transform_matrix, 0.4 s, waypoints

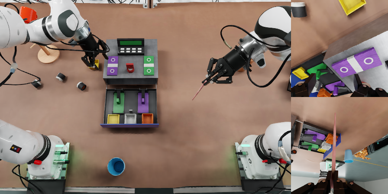R 237 -221 319, -38 68 -63, -87 -50 -1, 7. L 412 253 175, -29 -32 -90, 83 -55 -8, 75. Camera -99 22 1033, 36 1 -93, 0 -100 -1
right matrix: 0.323 -0.869 -0.376 0.237 -0.546 -0.495 0.675 -0.221 -0.773 -0.012 -0.634 0.319; gripper: 0.007
left matrix: 0.467 0.834 -0.292 0.412 0.775 -0.546 -0.320 0.253 -0.426 -0.077 -0.901 0.175; gripper: 0.075

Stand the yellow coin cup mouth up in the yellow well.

right matrix: 0.322 -0.868 -0.377 0.237 -0.546 -0.496 0.675 -0.220 -0.774 -0.012 -0.634 0.319; gripper: 0.000
left matrix: 0.067 0.997 -0.032 0.493 0.959 -0.073 -0.273 0.342 -0.275 -0.013 -0.961 0.076; gripper: 0.074
